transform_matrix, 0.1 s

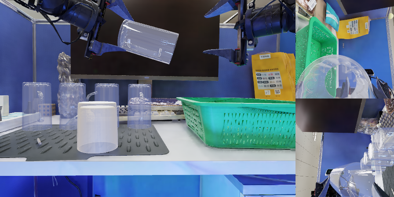R 427 -147 262, 66 75 -1, -1 0 -100, 87. L 433 54 257, 62 -76 -21, -2 -28 96, 72. Camera -29 -2 119, 100 0 -4, 0 -100 1
right matrix: 0.755 -0.015 0.656 0.427 -0.656 -0.001 0.755 -0.147 -0.011 -1.000 -0.010 0.262; gripper: 0.087
left matrix: 0.783 -0.022 0.622 0.433 0.592 -0.279 -0.756 0.054 0.190 0.960 -0.205 0.257; gripper: 0.072

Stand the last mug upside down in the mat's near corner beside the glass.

right matrix: 0.761 -0.029 0.649 0.417 -0.649 -0.007 0.761 -0.172 -0.017 -1.000 -0.024 0.264; gripper: 0.088
left matrix: 0.792 -0.046 0.608 0.421 0.537 -0.422 -0.731 0.047 0.291 0.905 -0.310 0.255; gripper: 0.052
